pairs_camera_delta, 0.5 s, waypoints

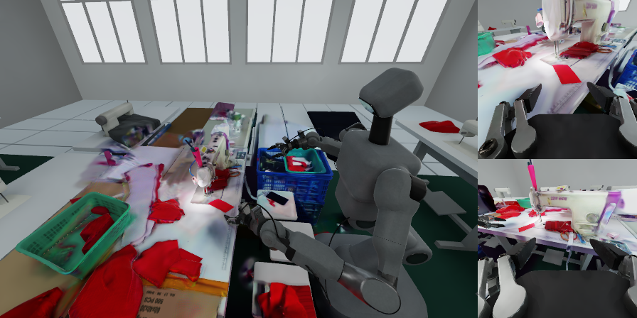R 200 -37 1287, -94 33 1, -17 -51 84, 100. L -37 268 1004, -57 -3 82, 79 -33 53, 87. Camera 815, -1 -85 -53

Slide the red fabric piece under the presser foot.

L: position x=-28 y=-8 z=+44 rotation rx=-0.8 ry=+4.6 rz=+1.8 grip=-1
